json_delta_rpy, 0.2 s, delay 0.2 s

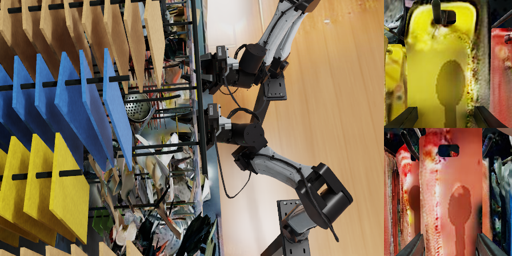R 304 -112 771, 93 0 38, 0 -100 0, 43. L 340 62 793, 93 -3 37, -3 -100 0, 43. Camera 327 534 1895, -2 -39 -92, -100 6 0

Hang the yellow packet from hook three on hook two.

{"right": {"position": {"x": 1.0, "y": 6.6, "z": 1.1}, "grip": 0.00}, "left": {"position": {"x": -6.9, "y": 1.8, "z": -1.4}, "grip": 0.00}}
